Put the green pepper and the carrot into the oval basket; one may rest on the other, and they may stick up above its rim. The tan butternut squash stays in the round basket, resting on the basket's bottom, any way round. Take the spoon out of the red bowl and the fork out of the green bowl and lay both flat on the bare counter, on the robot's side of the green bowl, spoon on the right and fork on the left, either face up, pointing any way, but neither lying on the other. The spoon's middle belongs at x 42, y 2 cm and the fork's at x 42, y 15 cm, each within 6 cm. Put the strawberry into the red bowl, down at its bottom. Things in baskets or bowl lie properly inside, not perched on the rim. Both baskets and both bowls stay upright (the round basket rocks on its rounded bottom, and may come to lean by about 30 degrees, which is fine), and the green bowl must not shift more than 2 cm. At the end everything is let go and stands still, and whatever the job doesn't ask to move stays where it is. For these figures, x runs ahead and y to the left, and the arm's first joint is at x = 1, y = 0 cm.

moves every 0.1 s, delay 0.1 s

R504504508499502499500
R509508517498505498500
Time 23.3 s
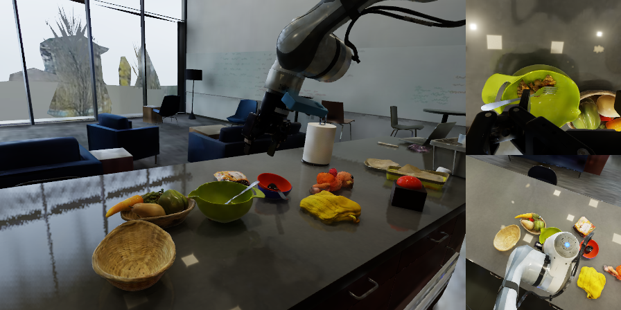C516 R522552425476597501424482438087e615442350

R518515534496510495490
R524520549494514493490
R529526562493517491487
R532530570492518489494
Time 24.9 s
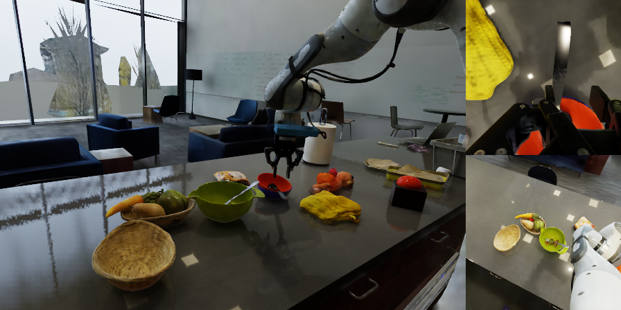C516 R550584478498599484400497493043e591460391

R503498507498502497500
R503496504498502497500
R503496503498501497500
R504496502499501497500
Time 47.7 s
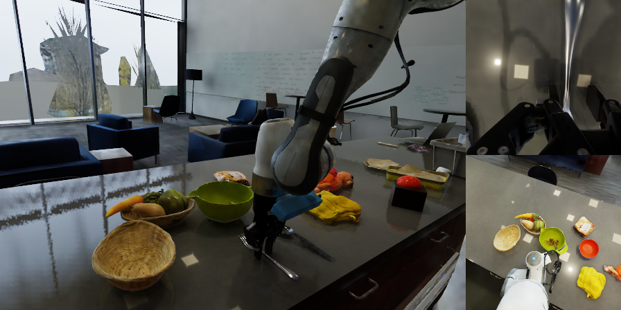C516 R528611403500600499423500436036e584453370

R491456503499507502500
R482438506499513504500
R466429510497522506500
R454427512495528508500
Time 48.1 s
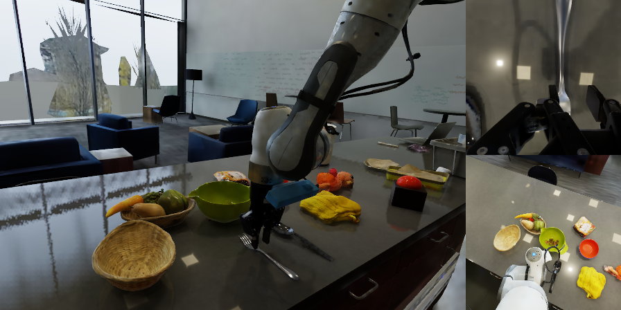C516 R525602405500600499419500442036e588450367

R440442514494530508500
R430458516493529508500
R421478519493527507505
R415493521492526506505
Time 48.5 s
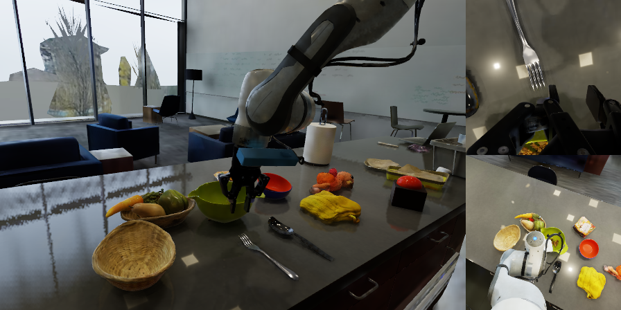C516 R509583412492600498406492467037e592448364

R411503523492526506500
R408509525491527506500
R407510527491527507500
R406509528491527507500
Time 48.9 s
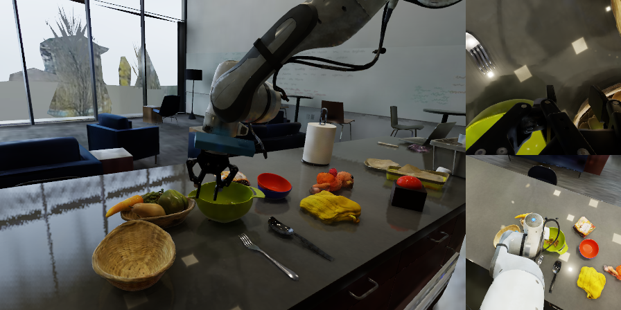C516 R486580419485599497401485493041e582454370

R406507529492527507500
R406506529492527507500
R411505527492526507505
R415506525492524507505
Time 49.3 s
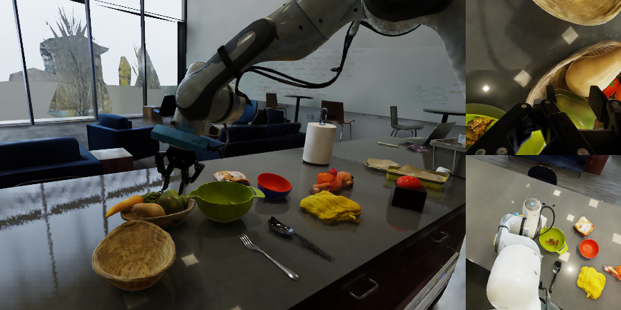C516 R461580427478598497404479520041e569466376

R426506522493521506500
R434506519494518506500
R447505515494514505500
R456505512495511505500
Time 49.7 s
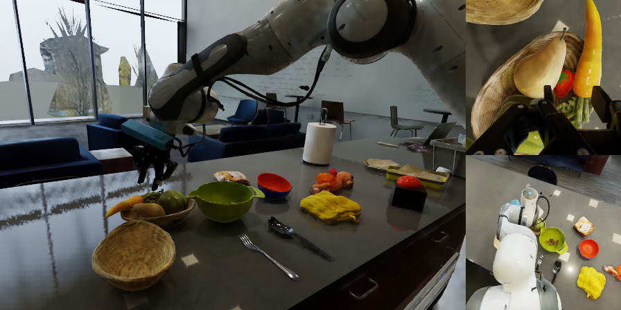C516 R443581434473596499412476540046e558479379

R470504507495507504500
R480504504496504503500
R487503501496502503500
R491502499497502502500
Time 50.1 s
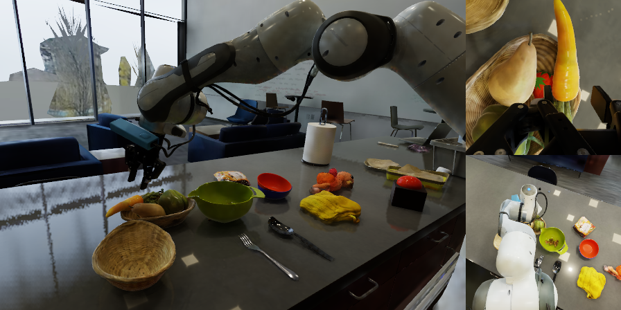C516 R436581436472596499415475546046e554486380

R493502498497501502500
R494502498497501502500
R495502498496501502500
R495503498496501502500
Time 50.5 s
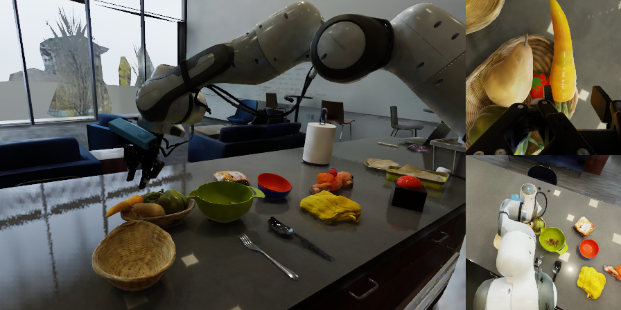C516 R435581437472596499415475547046e554487380

R495503498496501502500
R495503498497501502500
R495503498497501502500
R496503498497501502500
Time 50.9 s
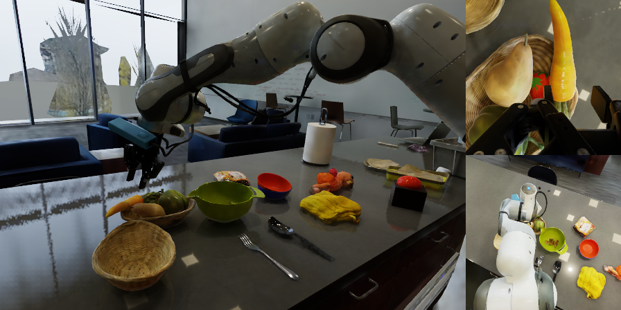C516 R435581437472596499415475547046e554488381

R496503498497501503500
R496503498497501503500
R495503497497501503500
R492514498494501504500
R489524498492500505500
R484537499490499506500
R480545500489498507500
R478542500491498507500
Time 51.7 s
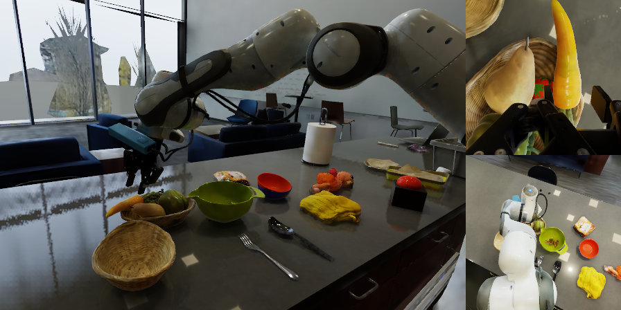C516 R434587436471596496416477549046e552491382

R479535501493498506500
R480525500495498506500
R481518498496498506500
R485510498496498505500
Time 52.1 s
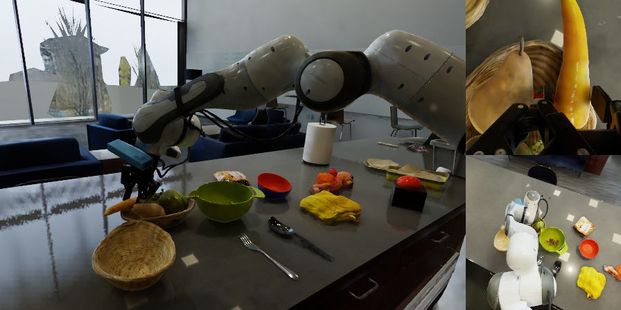C516 R430598436470595493416477549046e550501384

R488505498496498505500
R491502498496498504460
R493500497496498504460
R495500497496498504460
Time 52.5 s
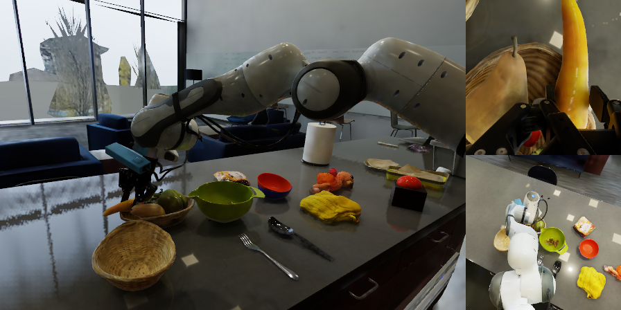C516 R429599436469595492416477549038e549504385

R495501497496498504464
R496501497496498504465
R496501497496498504465
R496501496496498504490
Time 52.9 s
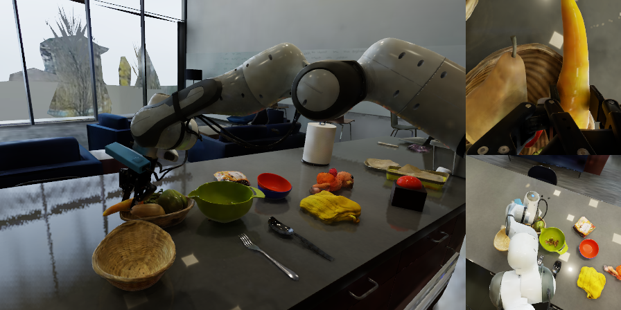C516 R428599436469595492416477549034e549504385

R496502496496498504490
R498489496496498504490
R500477495496498504490
R502460491496498504490
R505446487496498504490
R509442482496498503490
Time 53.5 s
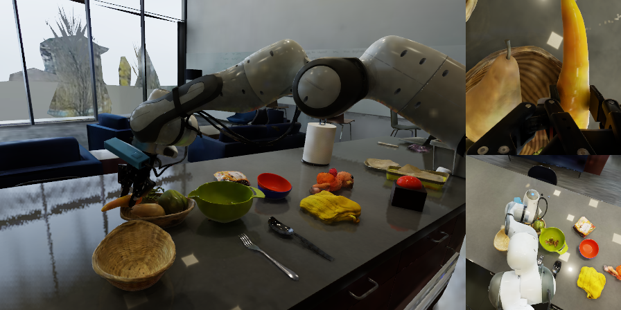C516 R427594437468594493416475549034e549502384

R513444477495499502490
R513463478495499501490
R513480482495500500490
R511495487495500500490
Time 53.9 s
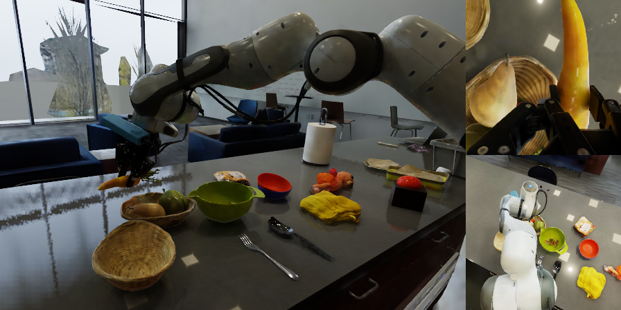C516 R428579434467594492416474547034e552492382

R509502490495501501490
R507503492496501501490
R506500493496501502490
R504498494496501502490
